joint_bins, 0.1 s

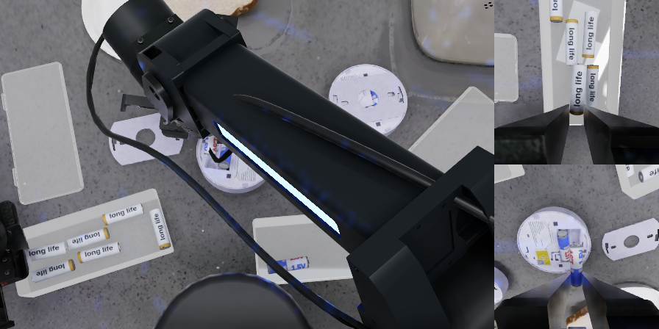R joints 38 137 110 -51 12 47, 413 34 81, 24 -4 -97, 16 99 0, 13. L joints 3 102 46 -31 6 -104, 270 248 52, 2 -11 -99, -95 -30 2, 13. Camera 158 -4 719, 30 0 -95, -2 -100 0

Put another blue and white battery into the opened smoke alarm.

128 129 126 131 128 128 0 128 132 127 133 128 128 0
